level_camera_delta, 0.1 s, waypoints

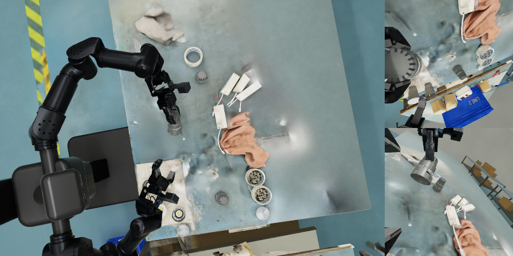R -112 1241 -108, 40 39 83, 42 72 -55, 106. L -83 1242 95, 33 54 -77, -30 -72 -63, 49. Camera 1464, 0 100 4, 100 0 0

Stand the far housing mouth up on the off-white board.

R518482520520507513501 L500482471476488505488
